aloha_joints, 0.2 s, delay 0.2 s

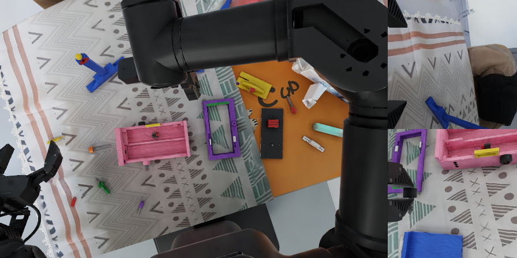R joints -107 -15 115 -92 -82 78 36, 368 -96 95, -27 -16 -95, 95 -22 -23, 18. L joints 30 16 39 -150 13 64 -37, 369 356 122, 78 -18 -60, -23 -97 -2, 108. Camera 271 -55 808, -1 -1 -100, -31 -95 1
[0.520, 0.273, 0.674, -2.621, 0.228, 1.118, -0.643, 1.00, -1.859, -0.255, 1.999, -1.609, -1.424, 1.364, 0.623, 0.16]

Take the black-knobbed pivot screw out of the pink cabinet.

[0.520, 0.273, 0.674, -2.621, 0.228, 1.118, -0.643, 1.00, -2.018, -0.338, 2.269, -1.844, -0.895, 0.975, 1.022, 0.00]
